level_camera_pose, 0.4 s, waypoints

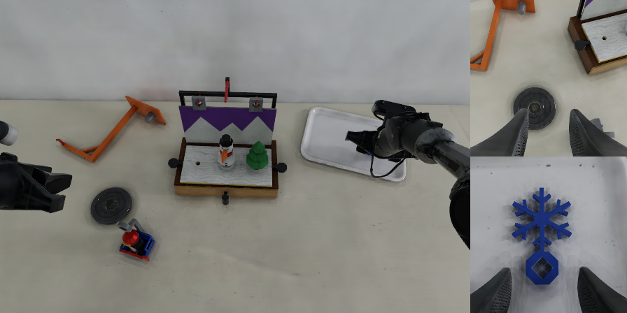R 357 598 448, 19 87 45, 93 -1 -36, 51. L -286 391 239, 24 76 60, 93 0 -37, 33. Camera 628, 0 81 58, 100 0 0
R589649362519587545593499464051 L429598310524576560593500463033

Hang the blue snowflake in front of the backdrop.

R589653365518586547593500464051 L429598310524576560593500463034
